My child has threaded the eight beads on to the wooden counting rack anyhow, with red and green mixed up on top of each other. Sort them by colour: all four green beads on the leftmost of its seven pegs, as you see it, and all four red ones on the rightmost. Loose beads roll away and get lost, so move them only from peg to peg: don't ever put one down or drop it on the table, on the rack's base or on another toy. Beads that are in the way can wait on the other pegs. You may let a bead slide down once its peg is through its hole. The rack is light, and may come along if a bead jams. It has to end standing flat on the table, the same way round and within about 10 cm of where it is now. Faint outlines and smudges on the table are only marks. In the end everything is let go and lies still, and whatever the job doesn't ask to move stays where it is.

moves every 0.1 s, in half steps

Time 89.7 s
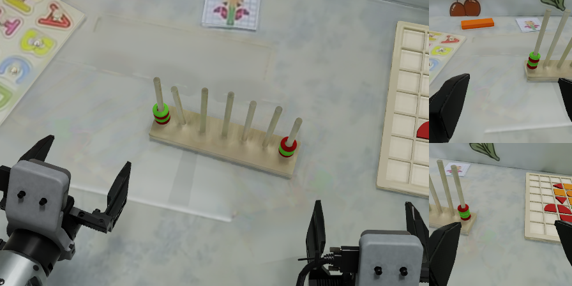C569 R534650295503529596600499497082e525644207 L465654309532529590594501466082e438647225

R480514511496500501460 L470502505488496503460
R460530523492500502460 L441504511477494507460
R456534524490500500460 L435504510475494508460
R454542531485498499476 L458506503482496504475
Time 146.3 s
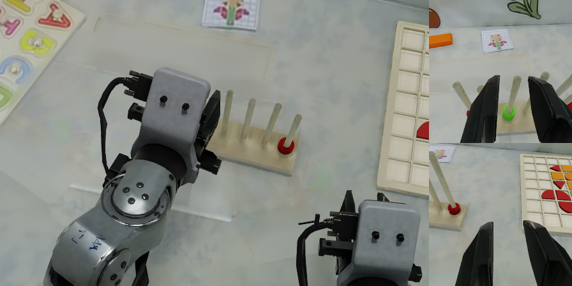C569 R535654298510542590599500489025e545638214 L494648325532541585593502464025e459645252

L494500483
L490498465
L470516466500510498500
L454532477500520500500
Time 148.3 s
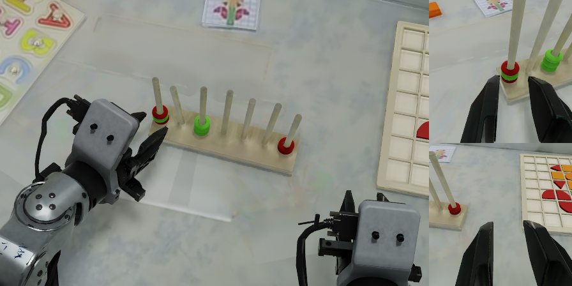C569 R535654298510542590599500489025e544638214 L480667323554542573580501440025e438646247

L495500505
L495498503
L493498504
L495496503
L495496503
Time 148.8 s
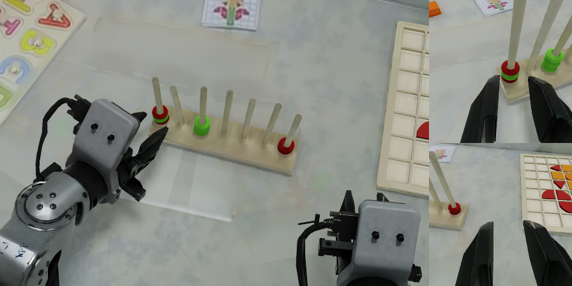C569 R535654298510542590599500489025e544638214 L480667323554542573580501441025e438646247

L495498503
L497498503
hold
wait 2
L501500504
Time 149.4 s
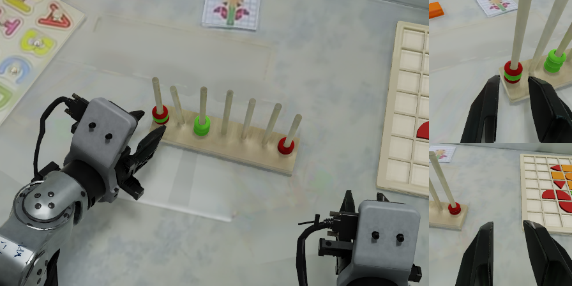C569 R535654298510542590599500489025e544638214 L480666323553542574581501441025e438646247

L504498507
L509502514
L512506518
L513510513
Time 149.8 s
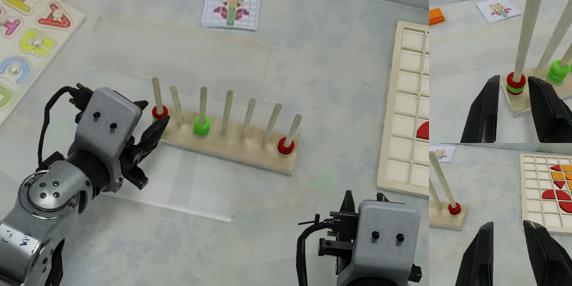C569 R535654298510542590599500489025e544638214 L481666326553541574581502441025e439646249

L510510508
L507508503
L506504499
L505502497500502498485
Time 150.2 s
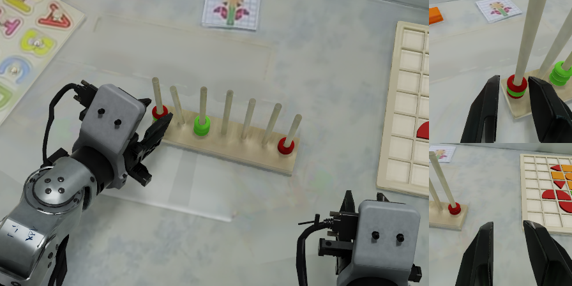C569 R535654298510542590599500489025e544638214 L481667327553542574581502441022e440645250

L504502499500502498485
L504502499500500500492
L502504498498500500494
L502502498500500500494
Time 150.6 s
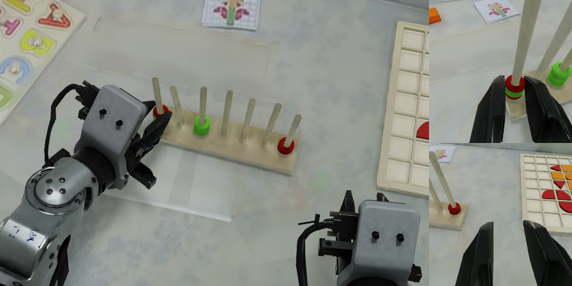C569 R535654298510542590599500489025e544638214 L482667327554541574581501441017e440645250

L500502498500500500494
L500488500500500500504
L498474498
L498448500
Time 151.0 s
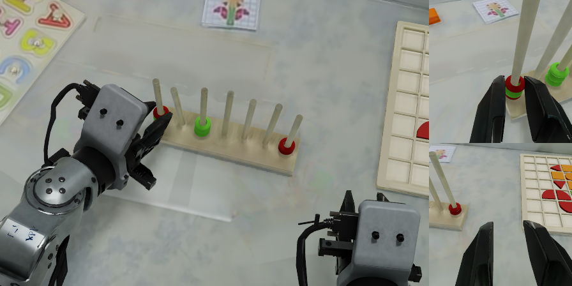C569 R535654298510542590599500489025e544638214 L482665326554542573580502440017e440645251

L498428502
L498418502
L498418500
L496426501
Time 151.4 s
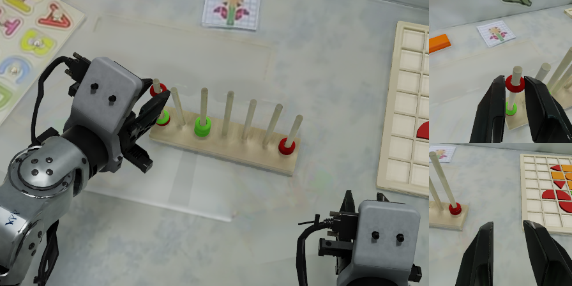C569 R535654298510542590599500489025e544638214 L482651327554541573580502440017e440643255

L496436501
L500454500
L505468497498496500500
L533484491498488500500
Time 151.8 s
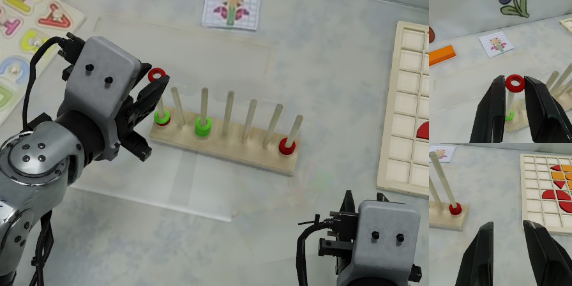C569 R535654298510542590599500489025e544638214 L483643327552542574581502442017e443642259

L560492485500480498500
L548496487502484500500
L543498490503480503500
L549496491503480503500
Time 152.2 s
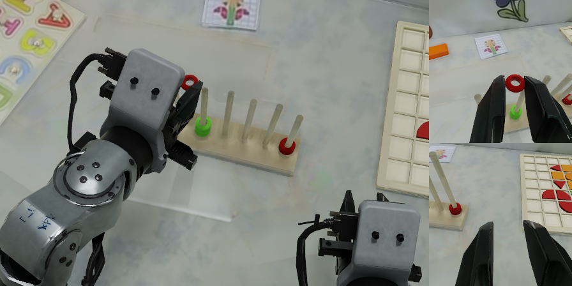C569 R535654298510542590599500489025e544638214 L493642324545542579587500451017e453643258

L553496488502484502500
L538502494501484504500
Re498502500 L524500497503492503500e519498494
Re498502500 L514498499e502498502
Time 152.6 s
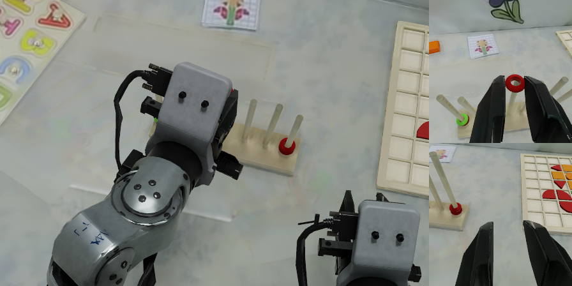C569 R535654298510542590599501489025e544638214 L499643322537542583591501458017e462643255

Re498500500 L504498501e489500507
L521498493502498498500
Re500500500 L521498495e508498500
Re500500500 L516498497e501498504
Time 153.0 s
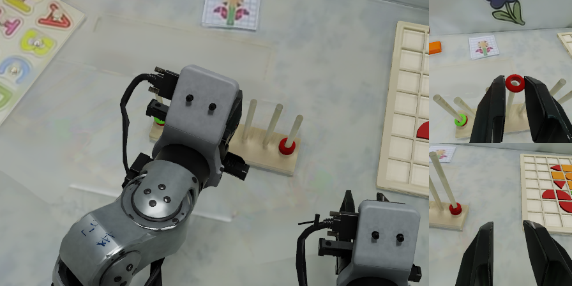C569 R535654298510542590599501489025e544638214 L500643322535541584592502460017e462643255

Re500500500 L508500498e492498508
L520498496500500498500
Re500500500 L520498496e507496503
L521500495500498500500
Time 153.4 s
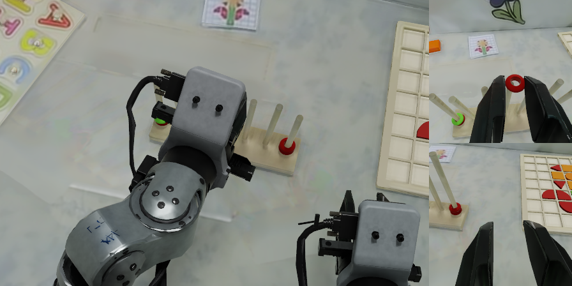C569 R535654298510542590599501489025e544638214 L502643322534542584592502461017e461643256

Re500500500 L516498497e502498502
Re500500500 L514498497e499498504
L516498497502500498500
Re500500500 L514498497e501498504
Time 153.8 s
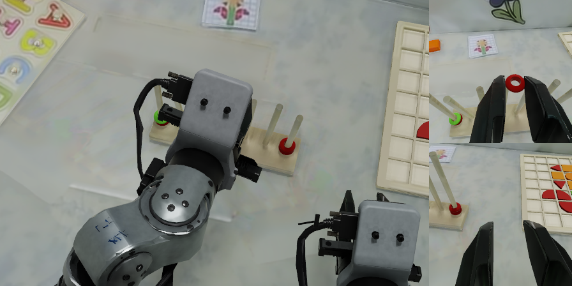C569 R535654298510542590599500489025e544638214 L503643322533542585593502463017e461643256

L518498496500498498500
L517500494
Re500500500 L513498495e502498502
L512500497502498500500
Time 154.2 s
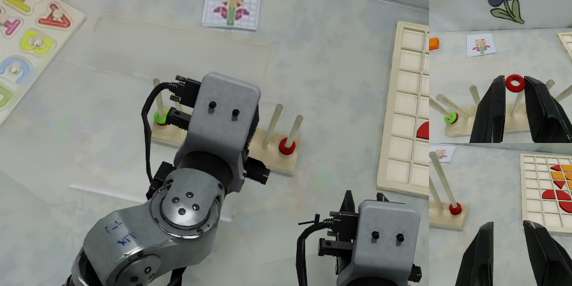C569 R535654298510542590599500489025e544638214 L505644321532542585593502464017e462642256

Re500500500 L512500497e497498503
L514504497
L516506497
L514504497
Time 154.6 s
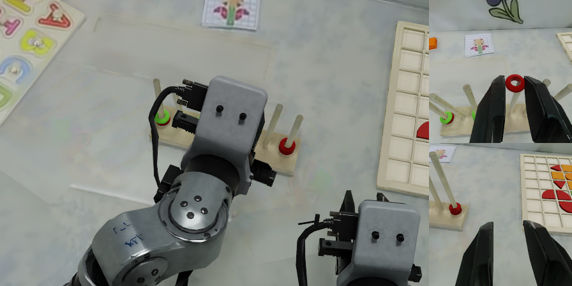C569 R535654298510542590599500489025e544638214 L506645321531541585594502465017e462642257

L508502498
L506500499
L506500499
L505500497
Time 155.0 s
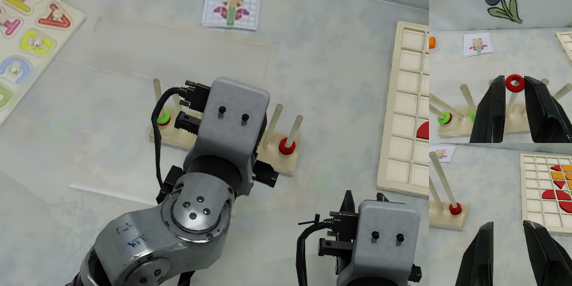C569 R535654298510542590599500489025e544638214 L507645321532541585593502464017e462642256

L505500497
hold
hold
hold
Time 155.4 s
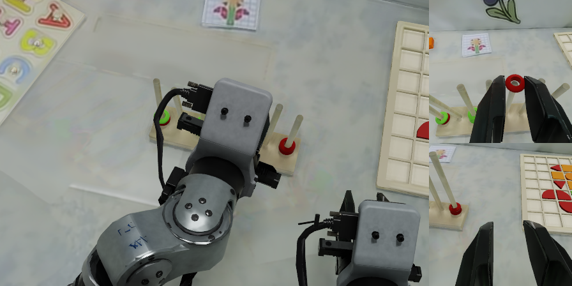C569 R535654298510542590599500489025e544638214 L507645321532541585593502464017e462642256

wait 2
L501500504500498500500
L501502506
L501500506
L501498504
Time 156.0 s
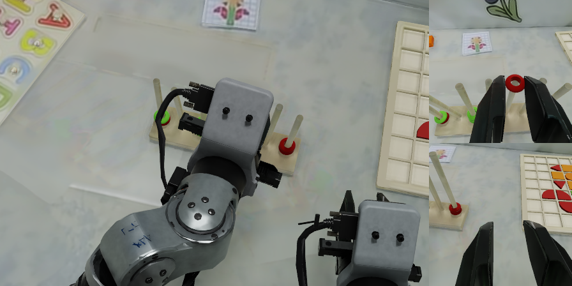C569 R535654298510542590599500489025e544638214 L507646321531542585594502465017e463642256

L500496502
L502494502
L502494502
L500496502
hold
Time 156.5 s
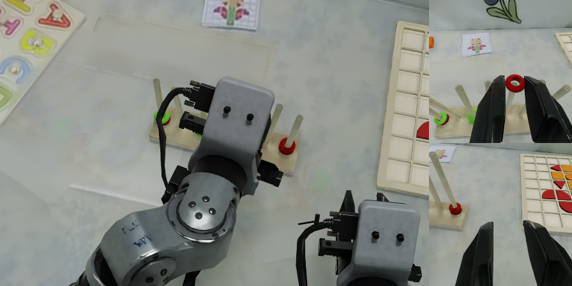C569 R535654298510542590599500489025e544638214 L507645321531541586594502465017e463642256

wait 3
L498502500
hold
hold
L500504500
L500506500
L498508500
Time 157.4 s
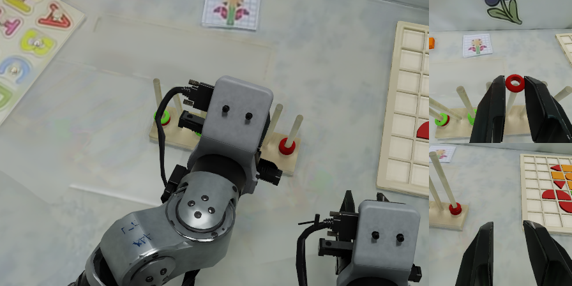C569 R535654298510542590599500489025e544638214 L507645321531541586594502465017e462642257

L500510498
L500512498
L500512498
L500512498
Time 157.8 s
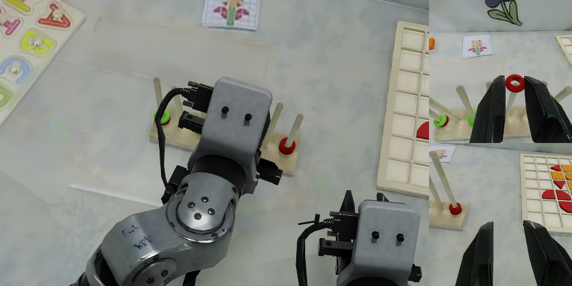C569 R535654298510542590599500489025e544638214 L507645322531539586594501466017e462642256

L500512498
L499512496
L499512496
L499512496
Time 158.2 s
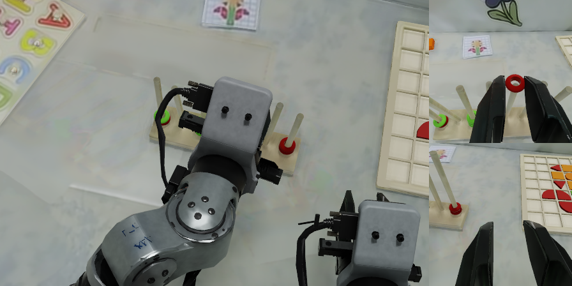C569 R535654298510542590599500489025e544638214 L507646322531540586594502465017e462642256

L499510496
hold
L500494502
L500494502
L500494502
L502494502
L502494502
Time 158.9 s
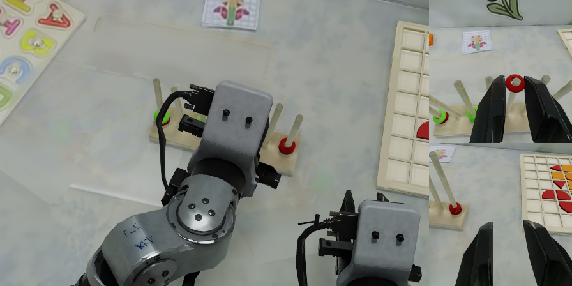C569 R535654298510542590599500489025e544638214 L507647321531542586594502465017e462643256

hold
hold
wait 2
L500506500
L500512498
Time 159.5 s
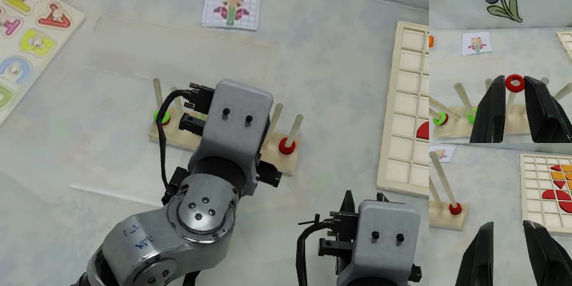C569 R535654298510542590599500489025e544638214 L507647321531541586594502465017e462643256

L498514498498498500514
L498512498498498500509
L496508501
L498506500
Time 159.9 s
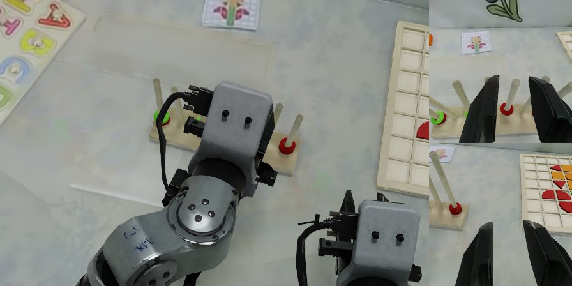C569 R535654298510542590599500489025e544638214 L507647321531540586594501466027e462643256

L498508498
L498508498
L494506481
L488502466
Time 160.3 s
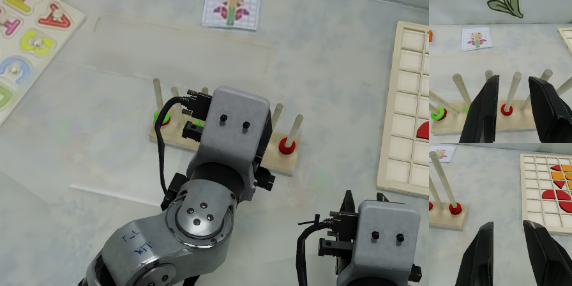C569 R535654298510542590599500489025e544638214 L506649320531542586594501466027e460644254

L465512471500508502500
L447522483502516500500
L456522493502516500500
L458518497501516494500
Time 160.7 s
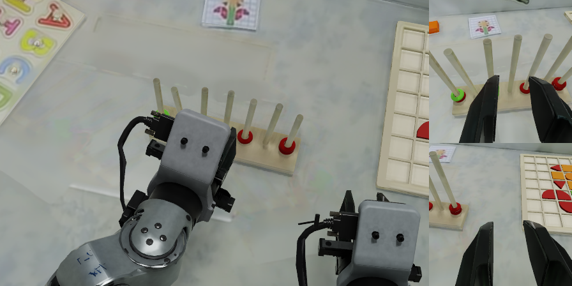C569 R535654298510542590599500489025e544638214 L498654317536542583591503459027e450646251

L449524503501518496500
L450524505500514498500
L455520508501514496500
L451526511501514494500
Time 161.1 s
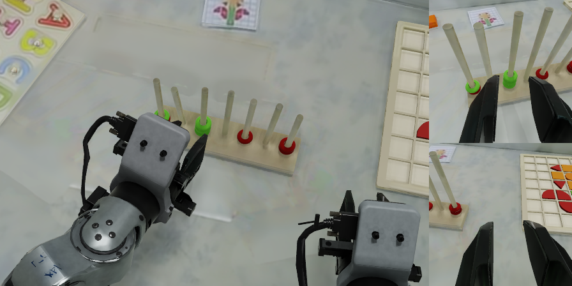C569 R535654298510542590599500489025e544638214 L490659317544542579587503450027e440646249

L448528514500512498500
L458522515501510496500
L463522516501510496500
L462524515500508498500
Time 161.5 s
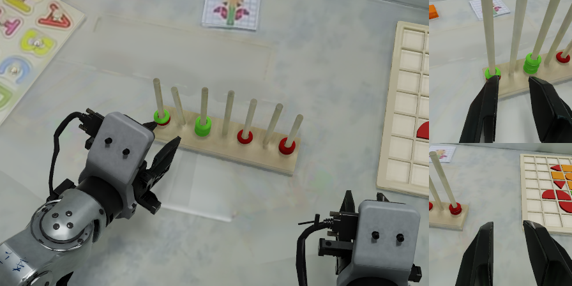C569 R535654298510542590599500489025e544638214 L483664319551542575582501443027e433644248

L467518516
L470514513500502502500
L472512510500502502500
L480510513
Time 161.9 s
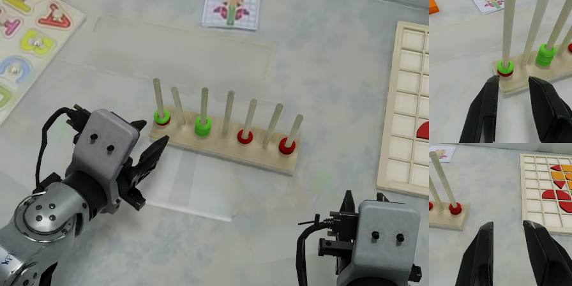C569 R535654298510542590599500489025e544638214 L480667320554542573580501440027e431643248

L491508514
L496508517
L502506516
L497504513
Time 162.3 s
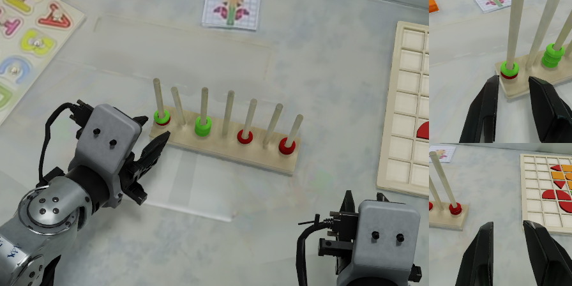C569 R535654298510542590599500489025e544638214 L481668322554542573580501440027e432643249

L494502510
L493500506
L493498506
L493496506
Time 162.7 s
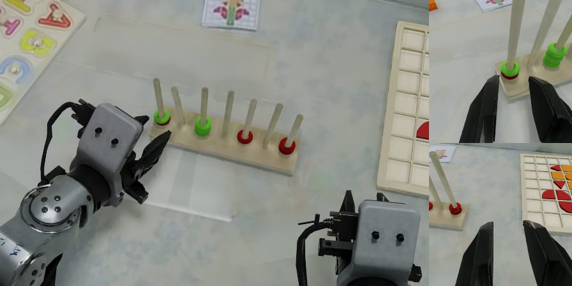C569 R535654298510542590599500489025e544638214 L481669322554542573580501440027e433643250

L493496506
L493496504
L495496503
L497498503
hold
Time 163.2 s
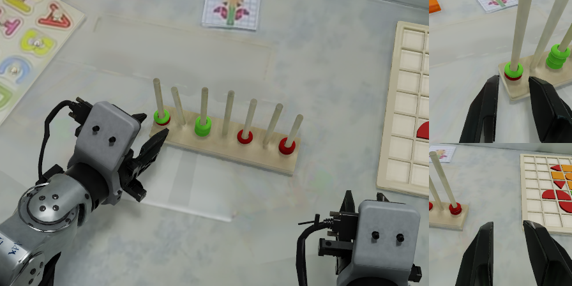C569 R535654298510542590599500489025e544638214 L480669323553542574581501441027e433643250

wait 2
L500498502
L503498505
L507500513
L510504516
L511508512
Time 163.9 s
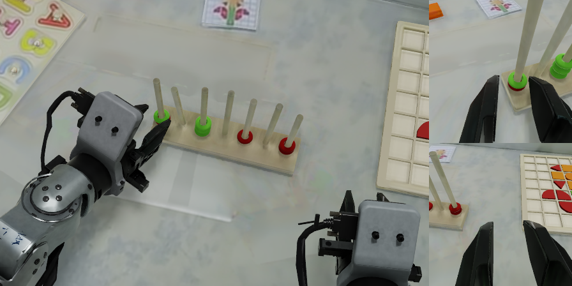C569 R535654298510542590599500489025e544638214 L481668326553542574581501441027e434643252

L512508508
L507506503
L506506501
L504504499500500500484
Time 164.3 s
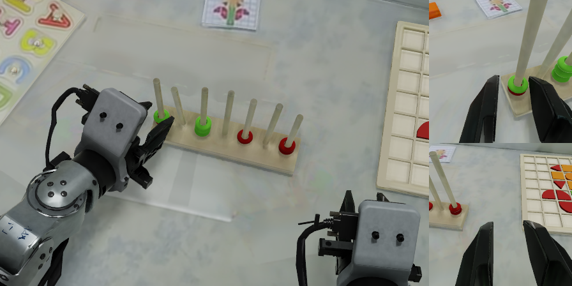C569 R535654298510542590599500489025e544638214 L481668327553542574581501441023e435643253

L504504499500500500484
L503502497500500500491
L503502497500502500494
L503502497500502500494
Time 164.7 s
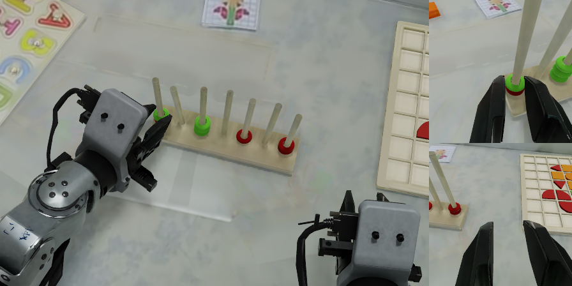C569 R535654298510542590599500489025e544638214 L482668327553542574581501441017e435643253

L502502500500500500494
L500488500500500500504
L498472498
L500444498
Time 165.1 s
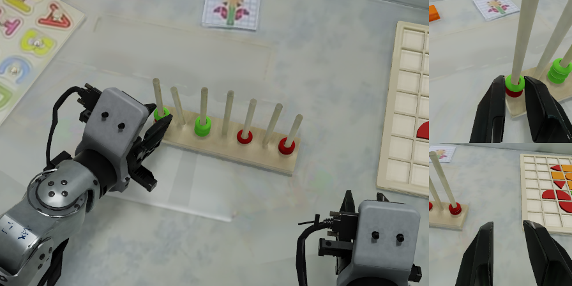C569 R535654298510542590599500489025e544638214 L482666326553542574581502441017e434642253

L500424502
L500412502
L500410500
L500420498
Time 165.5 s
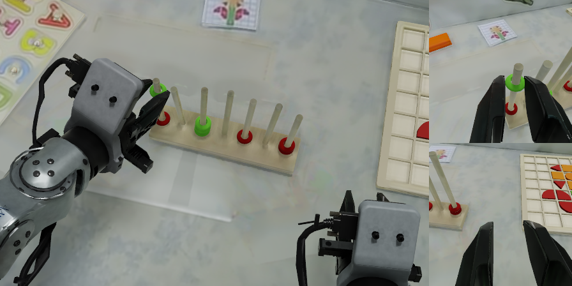C569 R535654298510542590599500489025e544638214 L482651327553541574581502441017e433640257

L500430498
L502452498498496500500
L505466497498494500500
L525484492498484498500
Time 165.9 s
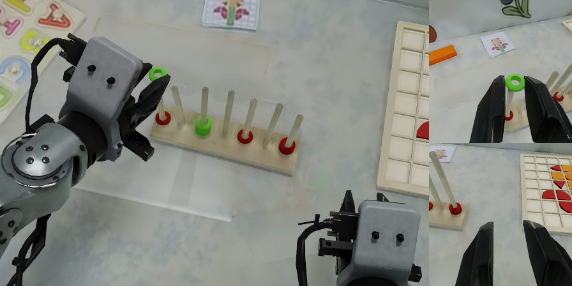C569 R535654298510542590599500489025e544638214 L483643327551542575583502444017e436638261

L539492489500478498500
L535498490500480500500
L523502495501482504500
L521504495503484503500
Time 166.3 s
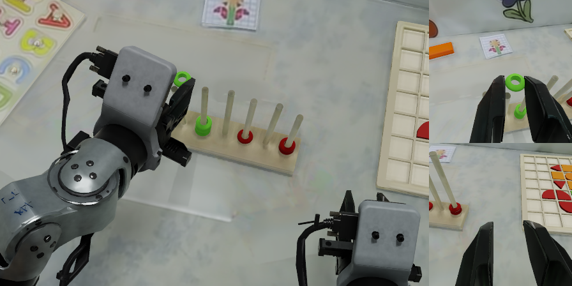C569 R535654298510542590599500489025e544638214 L490643325542542581589500454017e445641261

L523504495502486502500
L518502498502488502500
L516504498500490502500
L514502499500492502500
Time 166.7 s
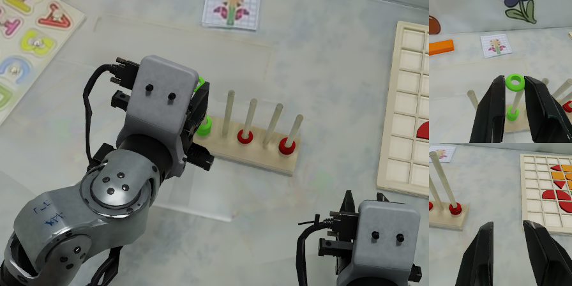C569 R535654298510542590599500489025e544638214 L493643324536541584592501460017e450642259

L512504497
L512508497500496502500
L514510497502494500500
L510510498
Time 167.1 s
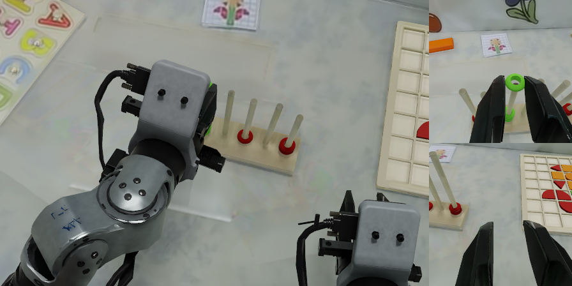C569 R535654298510542590599500489025e544638214 L495644324533541585593501464017e452643258

L506504499
L503502497
L503502497
L503500497
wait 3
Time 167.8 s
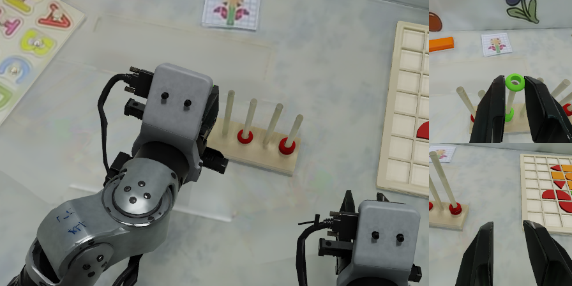C569 R535654298510542590599500489025e544638214 L495645324532541585593502464017e453643258

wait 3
L500500502
L499502504
L498502502
hold
hold
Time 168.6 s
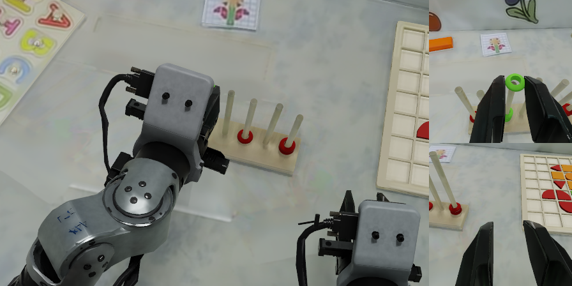C569 R535654298510542590599500489025e544638214 L495645324532541585593501464017e453643258

hold
L498502502
hold
L498504500
L498504500
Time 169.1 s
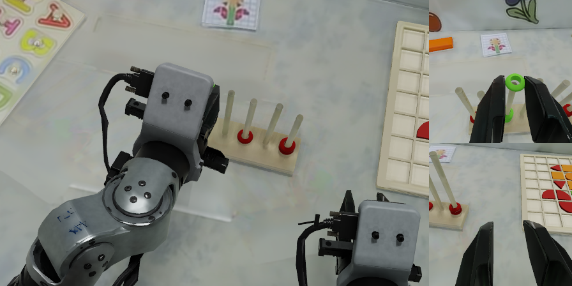C569 R535654298510542590599500489025e544638214 L495645324532541585593501464017e452643258

L500506500
L500506500
L500508500
L500508500
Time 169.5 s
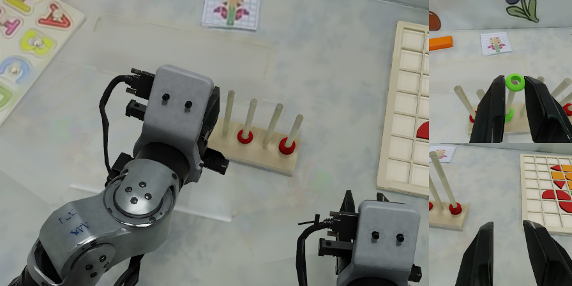C569 R535654298510542590599500489025e544638214 L495646324532541585593501464017e452643258

L500506500
hold
hold
hold
L498508500
